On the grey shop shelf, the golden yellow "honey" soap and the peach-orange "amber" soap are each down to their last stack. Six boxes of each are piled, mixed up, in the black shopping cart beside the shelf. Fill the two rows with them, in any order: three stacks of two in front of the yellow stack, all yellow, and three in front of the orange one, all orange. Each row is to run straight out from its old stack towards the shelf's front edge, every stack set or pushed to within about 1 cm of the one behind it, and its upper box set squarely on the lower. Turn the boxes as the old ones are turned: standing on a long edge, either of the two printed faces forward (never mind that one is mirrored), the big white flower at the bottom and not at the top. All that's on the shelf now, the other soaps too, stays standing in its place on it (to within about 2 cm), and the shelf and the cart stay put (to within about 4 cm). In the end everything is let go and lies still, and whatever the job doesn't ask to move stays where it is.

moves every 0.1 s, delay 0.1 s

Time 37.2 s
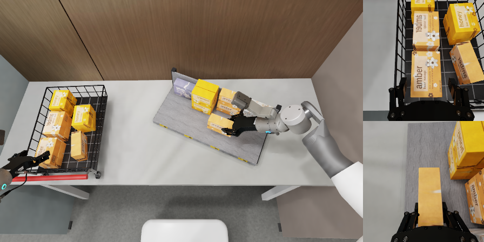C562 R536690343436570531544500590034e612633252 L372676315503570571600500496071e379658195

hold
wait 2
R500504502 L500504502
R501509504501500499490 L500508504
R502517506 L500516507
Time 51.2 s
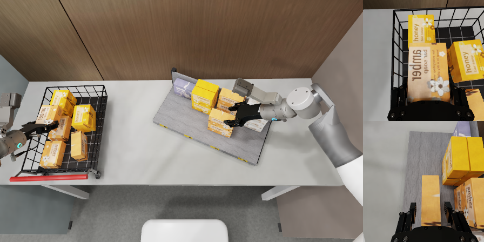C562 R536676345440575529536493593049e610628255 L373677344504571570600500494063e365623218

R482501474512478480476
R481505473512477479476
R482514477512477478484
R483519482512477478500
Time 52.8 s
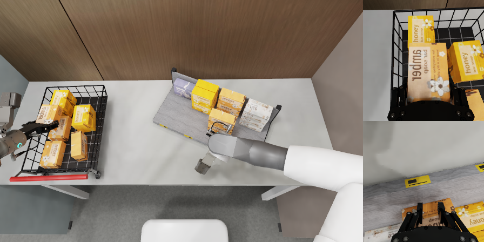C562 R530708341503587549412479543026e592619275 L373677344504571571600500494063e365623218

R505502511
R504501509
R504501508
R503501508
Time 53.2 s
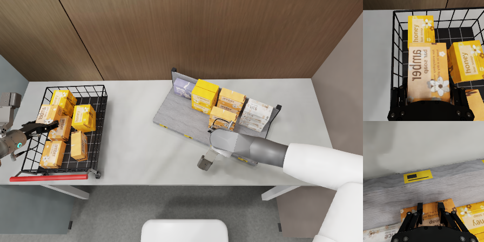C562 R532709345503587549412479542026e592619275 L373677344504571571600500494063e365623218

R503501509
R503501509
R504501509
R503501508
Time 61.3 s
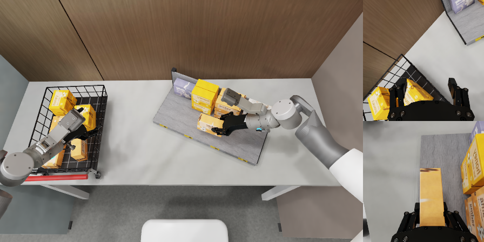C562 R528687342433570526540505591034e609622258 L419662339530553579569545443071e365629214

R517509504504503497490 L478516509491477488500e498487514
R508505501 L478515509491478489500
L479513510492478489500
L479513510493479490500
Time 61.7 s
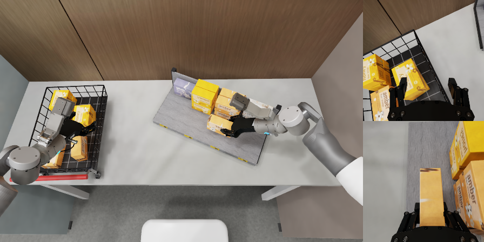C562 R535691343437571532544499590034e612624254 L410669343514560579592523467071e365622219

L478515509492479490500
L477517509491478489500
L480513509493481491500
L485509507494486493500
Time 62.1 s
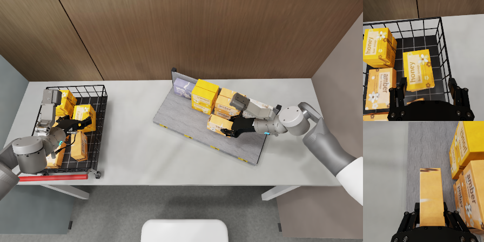C562 R535691343437571532544499590034e612624254 L402674347500568574600505496071e366608228

L492505504497492496500
L496501503500497499500
hold
hold
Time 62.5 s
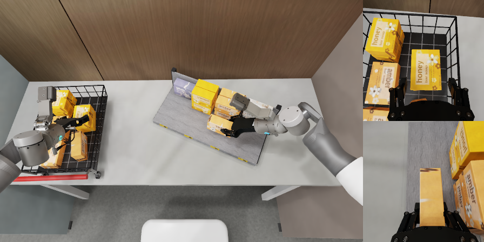C562 R535691343437571532544499590034e612624254 L399676349496571571600500505071e368605232

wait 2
R501504502 L500504503
R501509503 L500508505
R502518505500500501490 L499515507
R502523506 L498521508
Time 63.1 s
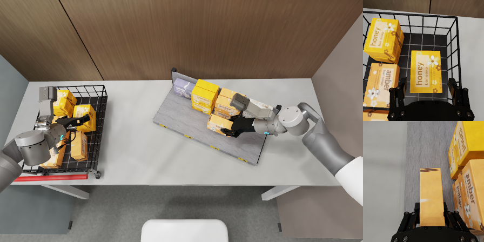C562 R535692344437570532544498590034e611624254 L399678350496570571600499506071e369604234

R503523504 L498524505
R501519502 L499525502
R500513501 L500521501
R500509500 L500517500e499510505
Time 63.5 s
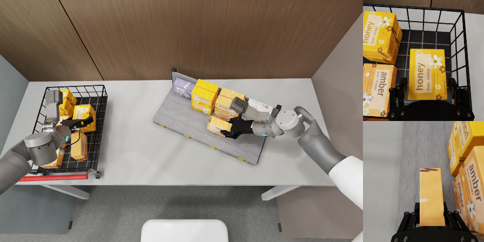C562 R536700345436570532544499590034e610627256 L398687352496570571600499506071e370603239

R500505500500500500516 L500509499499500501460e497511500
R500503500500500500516 L500505498499500500460
R500502500500500500514 L500501500500500500460
R500502500 L500500500500500500460
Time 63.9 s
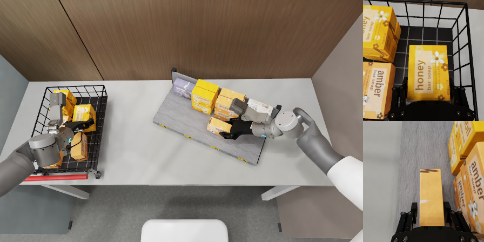C562 R536701345436570532544499590047e610628257 L399690352496571571600500505062e370606240

R500500500 L500499499500500500460
R500497499
R500487499 L500495500
R500478500 L500491500e497506494
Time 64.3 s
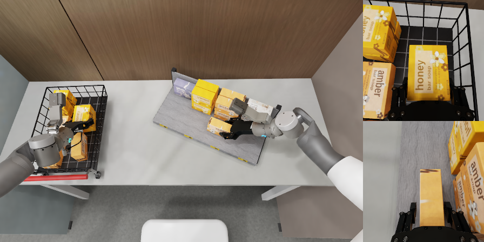C562 R536701345436570532544499590048e610627257 L398690352496571570600500505062e370606240

R499474501 L501478501e495506489
R499477500 L501468501
R499486499 L502467502
R499493500 L501472502
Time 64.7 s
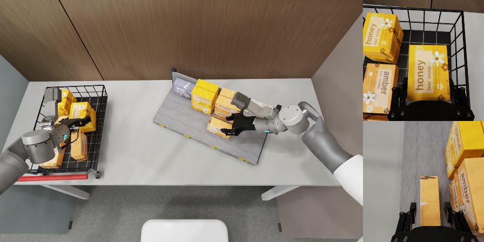C562 R536692346437570533544498590048e611624255 L398682352496571570600500506062e368608237

L501485501
L501493501
L501498500
hold
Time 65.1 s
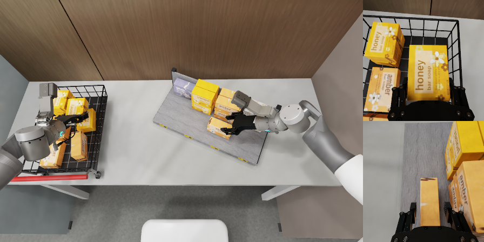C562 R536691346436570532544498590048e611624256 L398677352496571571600500505062e368608235

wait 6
R492494498498498502500 L505498499501504502490
R484488497497497503500 L509496498503508504490
R468475495494495506500 L519492494506516509490
R457466493491493508500 L526490491508522512490
R449459493490492510509 L532489489509526513490
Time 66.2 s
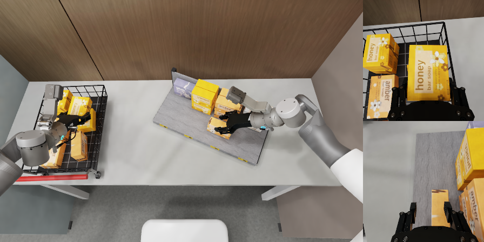C562 R527684343430568523539509592048e608623259 L404674351502565576599511489062e367610231

R447458493490492510509 L531488489509527514490
R446457493490492510506 L532488489509527514490
R446457493490492510500e471501526 L532487489510527514490
R447457493489492510500e468502525 L532487489510527514490
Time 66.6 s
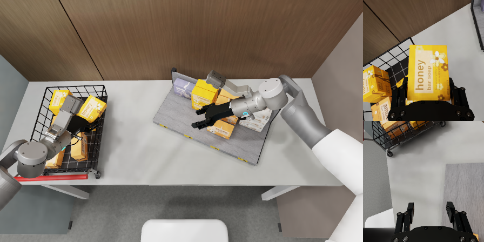C562 R505667340419559504525528593057e598621270 L416669346520557580582535455062e365616224

R446458492489492510500 L532486489510527514490
R449460493490493510500 L532486489510527514490
R452461493490493509500 L532486489510527514490
R465472496493495506500 L531486490510528514490
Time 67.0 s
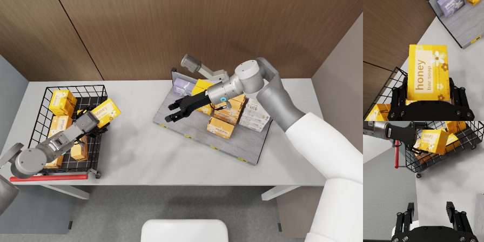C562 R483651336412545486509545589057e585620279 L429663341540551576550557435062e365620221

R476481498496497504500 L530486490510528515490
R490492501498499502500 L529486491510527516490
R497498501 L531485491510527516490
L530486491510527515490
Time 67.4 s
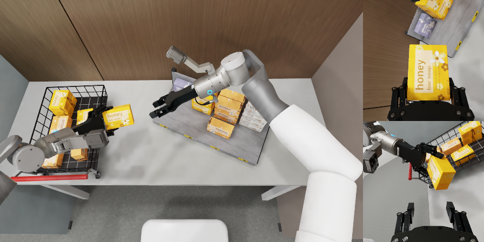C562 R475644335410540480503550586057e577619283 L442658336558551563508574433062e365615224

L529487491510527515490
L522490493508521512490
L516493495506515509490e508476515
L508498498503508505490e505485509
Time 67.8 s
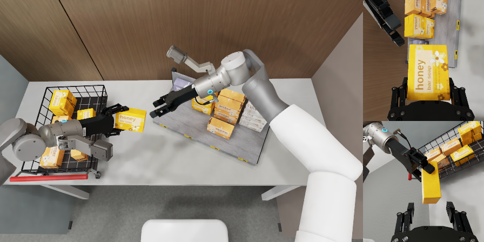C562 R475644335410540480503550586057e577619283 L453653333568555549473580447062e368605231

L502500500501503503490
hold
hold
hold
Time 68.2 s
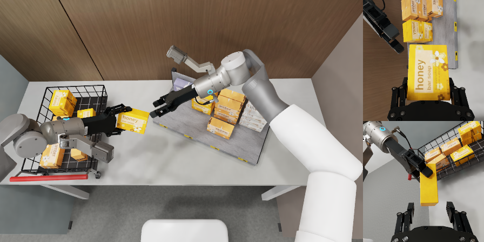C562 R475644335410540480503550586057e577620283 L454652332568556546468580450062e369602233

hold
R496503498
R491505496499500500500
R483510493498499500500
R476512490
R475512491498499500500
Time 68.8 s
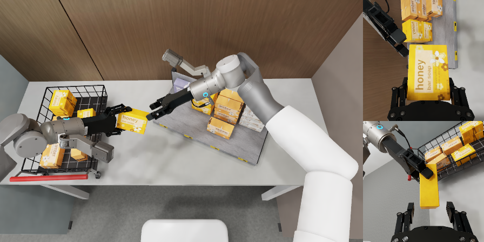C562 R471647334411540479503551586057e575621284 L454652332568556546468580450062e369602233

R477510491
R483507494
R489504496
R495500499500500501460 Le498506500
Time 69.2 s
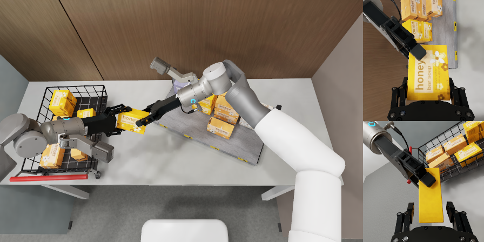C562 R463651332411540478502552585057e571624285 L454652332568556546468580450062e369602233

R499498500500500501460 Le498507500
R500498500500500500460
R500498500500500500466
R500498500500500500466
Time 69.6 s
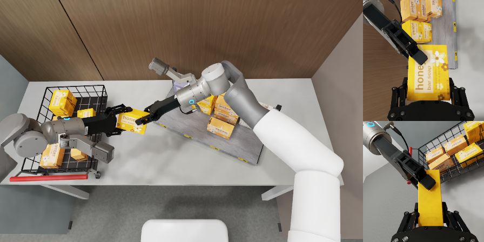C562 R462651331411540478502552585034e571624285 L454652332569557546467580450062e368604233

R500499499500500500467
L499500500500500500514
L498500500500500500511
L498499501500500500509
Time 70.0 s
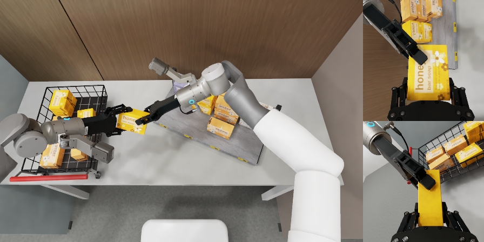C562 R462651331411540478502552585034e571624285 L454652332569556546468580450066e368604233

hold
L497497497
R500499501 L494494494
R509507505503502498490 L484488491500498499500
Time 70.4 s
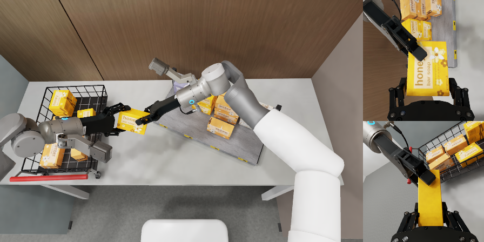C562 R462651331411540478502552585034e572624285 L452652332568557546467580450071e368605232

R518514509505504496490 L476484488499496497500
R533527515509506492490 L468489497496489493500
R542537519512508490490 L463497506494483490500
R549542522513510488490 L459508514491477487500
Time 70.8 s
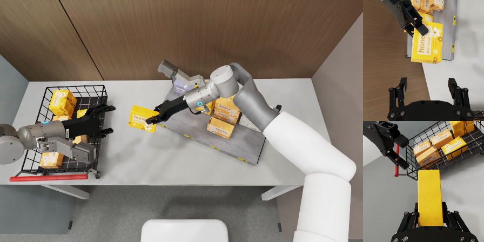C562 R472658336413549489512543590034e578624283 L441648330566555551478579443071e365614224

R549542521513509488490 L457515520490474485500
R549543520514509488490e529512482 L457519522489473484500
R550544521514510487490e527514481 L457520522489472484500
R546540519513509489490 L457521522489472485500
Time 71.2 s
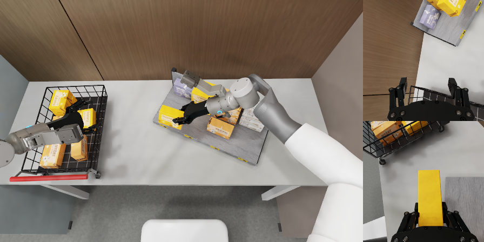C562 R493676346424564512532520593034e590626276 L424653339554551567519570431071e365623218

R543536518512508490490 L457521522488473485500
R532529512508506492490 L457521522488473485500
R522521508505504495490 L456521522488473486500
R508509503503501498490 L457522521488474486500
